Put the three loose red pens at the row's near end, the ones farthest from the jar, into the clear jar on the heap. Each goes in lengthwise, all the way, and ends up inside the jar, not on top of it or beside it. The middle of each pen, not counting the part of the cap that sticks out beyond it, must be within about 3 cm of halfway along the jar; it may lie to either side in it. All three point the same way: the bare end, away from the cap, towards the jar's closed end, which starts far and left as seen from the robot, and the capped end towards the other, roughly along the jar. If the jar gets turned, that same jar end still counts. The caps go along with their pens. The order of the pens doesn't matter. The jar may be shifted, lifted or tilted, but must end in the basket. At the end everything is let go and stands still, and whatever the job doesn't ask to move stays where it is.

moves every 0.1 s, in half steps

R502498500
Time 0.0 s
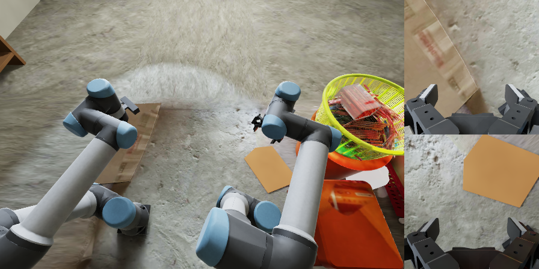C559 R570697359498600499572500431085 L415695360500600499573499432085

R510492502500494498500
R522484504501488496500
R533476507501482494500
R544468507502476492500
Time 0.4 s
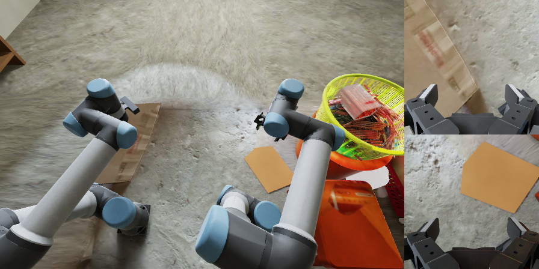C559 R574693360501600500578499437085 L415695360500600499573499432085

R551460508500472488500
R562454506499466485500
R568448506497464485500
R575442503495460485500
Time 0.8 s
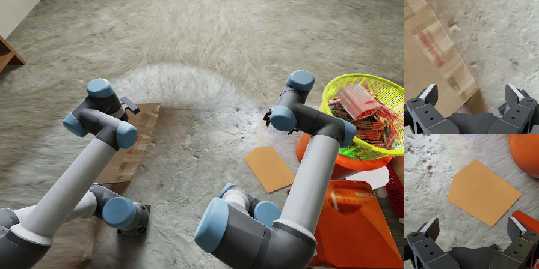C559 R585684361510599501589491455085 L415695360500600499573499432085

R577436501495458485500
R580434498493456482500
R583430492489456482500
R584428488487456481500
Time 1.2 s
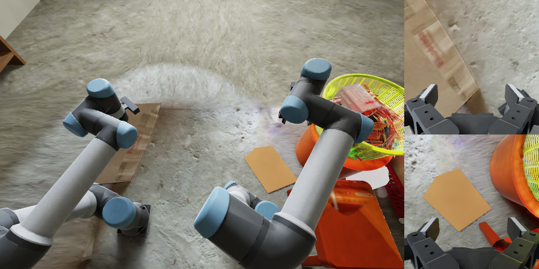C559 R600671361522598501596479482085 L415695360500600499573499432085

R583426484485456483500
R581428482483458482500
R578428479481460482500
R574430476481462484500
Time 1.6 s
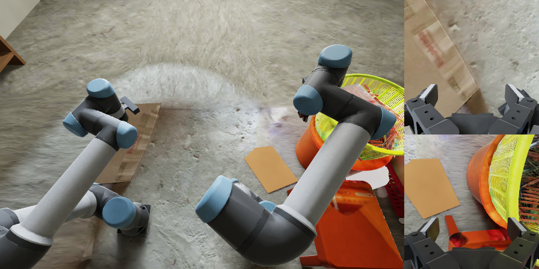C559 R615657358533594498594467511085 L415695360500600499573499432085

R567432473478464485500
R561436471478466487500
R555442472480470488500
R548448475482474490500
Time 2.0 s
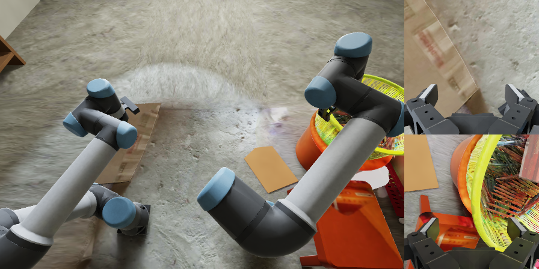C559 R626645353542591495586462534085 L415695360500600499573499432085

R541456478483478493500
R533466480485482495500
R524476484489488496500
R514486491492494498500
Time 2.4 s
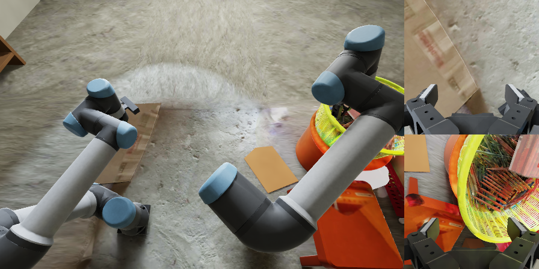C559 R631639350546588492580462546085 L415695360500600499573499432085

R507494495
R503502496
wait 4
R502504500
R510506502497494504500
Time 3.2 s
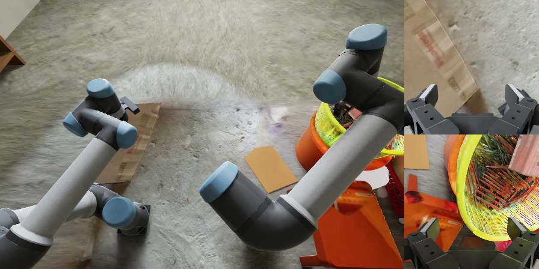C559 R632639349546588491580463547085 L415695360500600499573499432085

R521512506493488507500
R535518509490482510500
R546522513487480514500
R556526513484474517500
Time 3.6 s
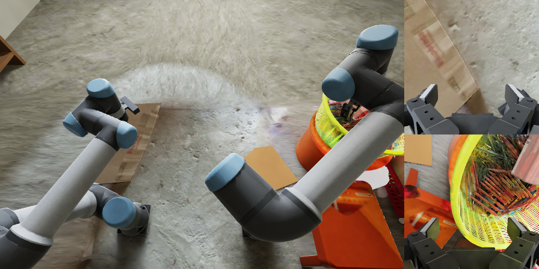C559 R638642351541591490576472558085 L415695360500600499573499432085

R567532513484470519500
R573538511484466521500
R580540510485464524500
R584544507485462525500
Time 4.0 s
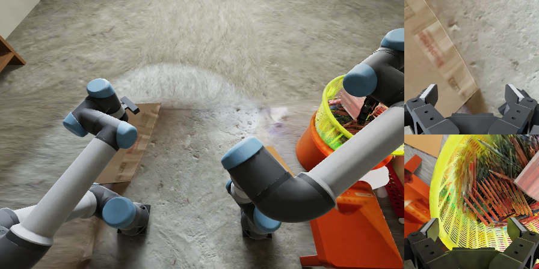C559 R652649353530595488564489576085 L415695360500600499573499432085

R587546503489462526500
R588550497491462525500
R589550493493460525500
R586550489495462524500
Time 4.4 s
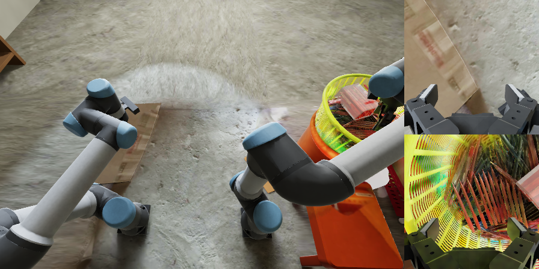C559 R668658352517598488544503590085 L415695360500600499573499432085

R582548488498464522500
R575546484500466520500
R568544485502468519500
R560538484503474517500
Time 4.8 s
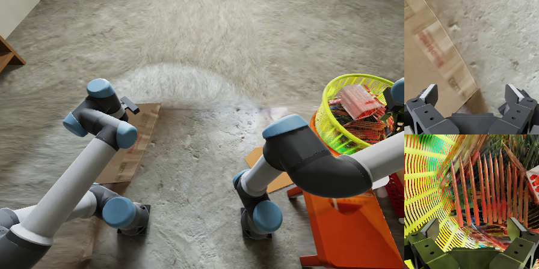C559 R681666349507599491523507597085 L415695360500600499573499432085

R549532487502480513500
R537524489502484509500
R522516494501490504500
R511506498
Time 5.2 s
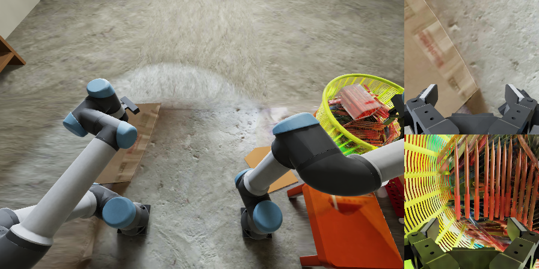C559 R687670347503600492514507599085 L415695360500600499573499432085

R504502501
hold
hold
hold
R501510494496500499460
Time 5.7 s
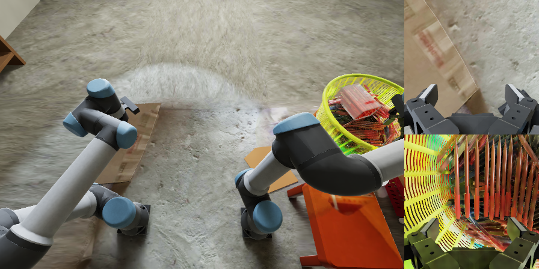C559 R687671347503600492514507599084 L415695360500600499573499432085

R502520488494500499460
R501528484490500498460
R501526486490498498463
R501524486490498498479
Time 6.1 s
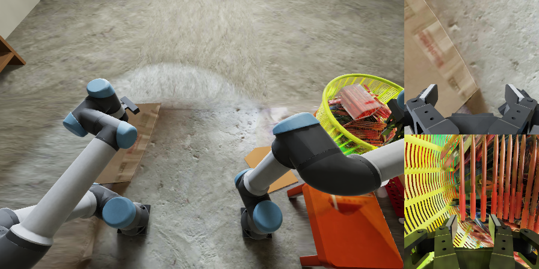C559 R688675345503599487514512598041 L415695360500600499573499432085

R500520488492500498489
R498518489494500499500
R498516491494500499500
R497516493
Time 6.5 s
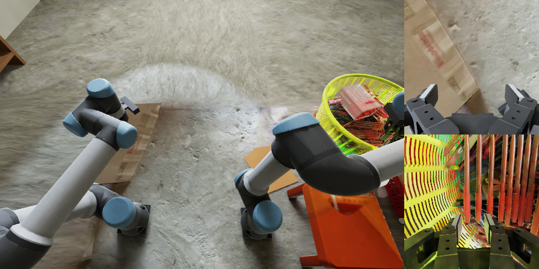C559 R688679342504598483514517598030 L415695360500600499573499432085

R499514494494500499500
R499514494
R499508496
R496508497
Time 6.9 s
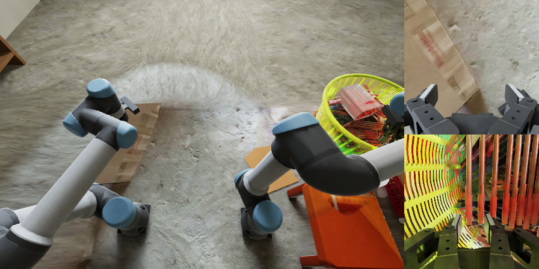C559 R688681342504598480514519597030 L415695360500600499573499432085

R496508499
R496510497
R498506500
R498504500
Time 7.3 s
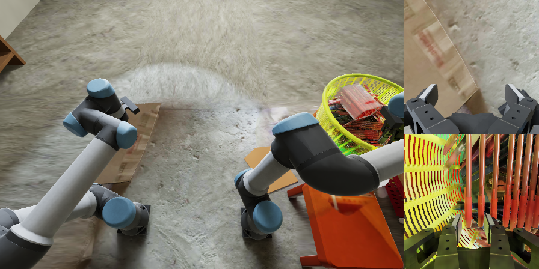C559 R688682341504598480514519597030 L415695360500600499573499432085

R498504500
R498506500
R498506500
R498504498
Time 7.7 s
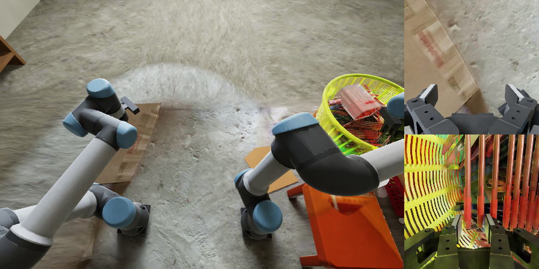C559 R688683341504598480514519597030 L415695360500600499573499432085

R496504497
R497504495
R496502497
R499500496498500498493
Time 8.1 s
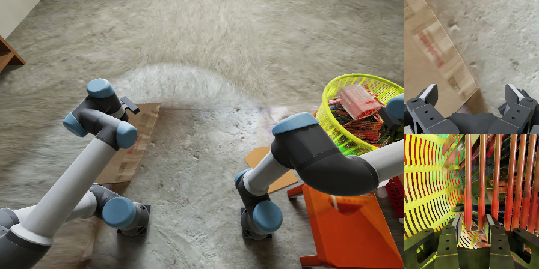C559 R688684341504598480514519597029 L415695360500600499573499432085

R497500495498500498493
R497500495500500500494
R496500497
R498500498
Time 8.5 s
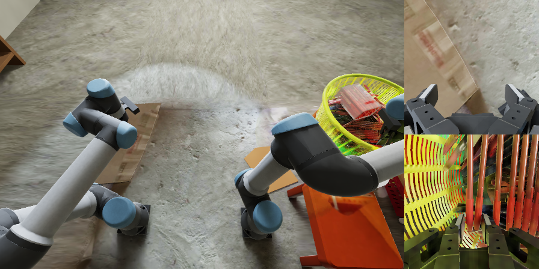C559 R688685340504598480514519597023 L415695360500600499573499432085

R498502498
R498504500
R498506500
R498504498
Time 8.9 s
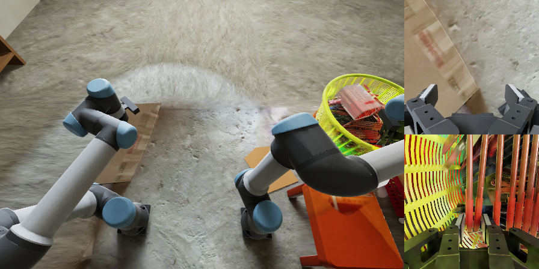C559 R688685340505598480514519597023 L415695360500600499573499432085

hold
hold
hold
hold
R498500500500500500477
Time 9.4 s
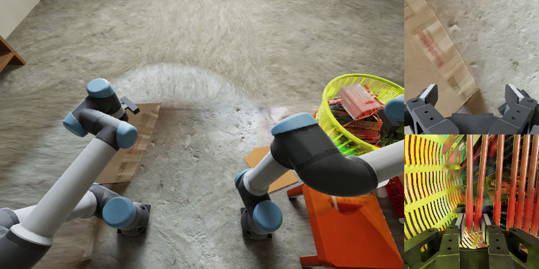C559 R688685340505598480514519597022 L415695360500600499573499432085

R498500500500500500477
R498500500500500500479
R498502500500500500483
R498502500498500500483
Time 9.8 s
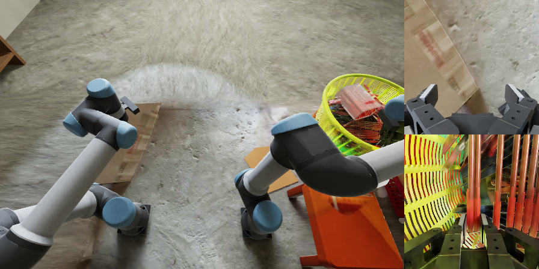C559 R688685340505598480514519597017 L415695360500600499573499432085

R498502500498500500483
hold
hold
hold
hold
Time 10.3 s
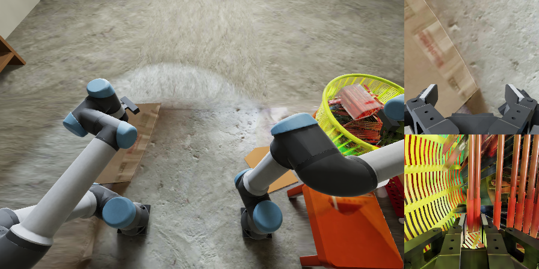C559 R688685340505598480514519597017 L415695360500600499573499432085

R500490502
R499478504
R499468504
R499468506
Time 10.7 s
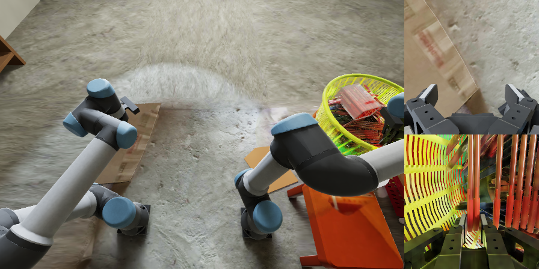C559 R688681340505598480514519597016 L415695360500600499573499432085

R501468506
R500476508
R501486506
R499496504
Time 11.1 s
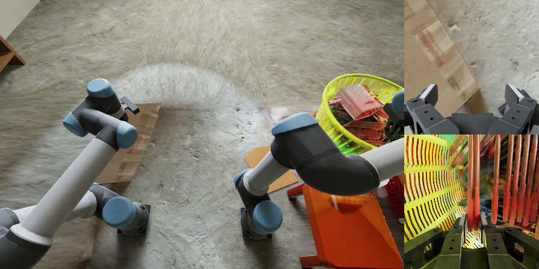C559 R688678341505598480514519597016 L415695360500600499573499432085

hold
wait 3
R502498502504514501490
R502498502505528503490
R500498502507540504490
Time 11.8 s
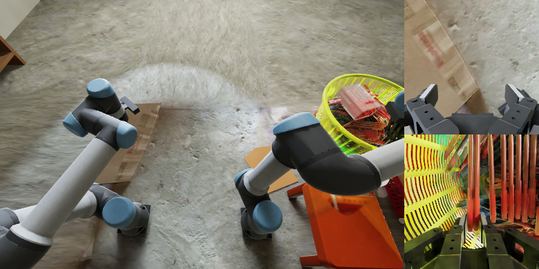C559 R688677342502598481524518596016 L415695360500600499573499432085

R500498500508540502490
R500498500508542502490
R502498500508540502490
R502498500508540502490
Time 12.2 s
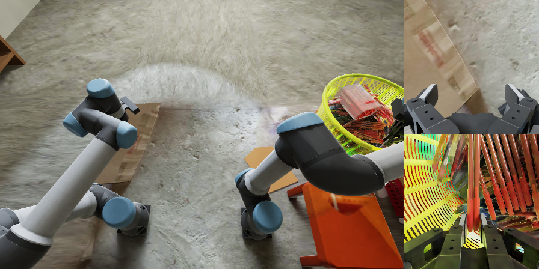C559 R688677342497599486547514587016 L415695360500600499573499432085

R502498498508540500490
R500498498508540500490
R500498498508540500490
R500496498509540498490
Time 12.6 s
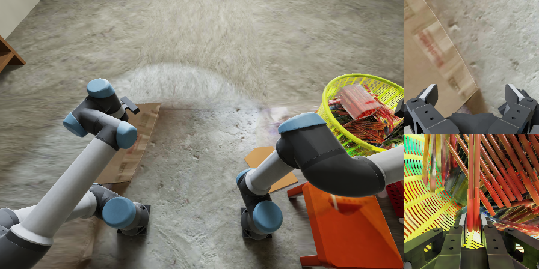C559 R688677342494600493568509573016 L415695360500600499573499432085

R500498498509542498490
R498498498509542498490
R498498498509540498490
R498498498507540495490
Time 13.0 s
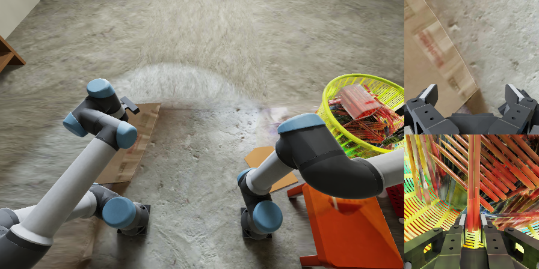C559 R688677342495600499584505553016 L415695360500600499573499432085

R498498498507540495490
R498498502507540495490
R496496507507540495490
R492500519507526497490
